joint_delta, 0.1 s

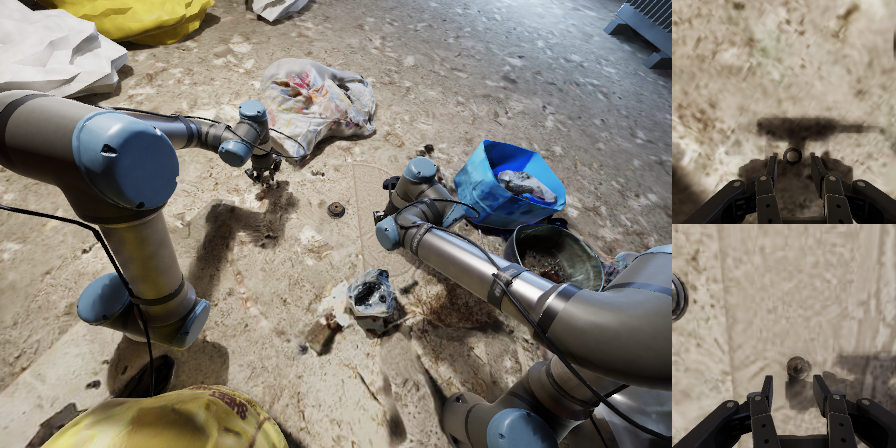R joints -42 -114 -102 -55 91 28, 492 -126 58, 0 0 -100, 34 -94 0, 46. L joints -88 -111 -110 -50 90 -53, 549 360 32, 0 0 -100, 82 -57 0, 41. Camera 1 0 850, 49 6 -87, 29 -95 10

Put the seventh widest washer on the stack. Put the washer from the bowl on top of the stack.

R491479486533502544501 L500500500500500500501
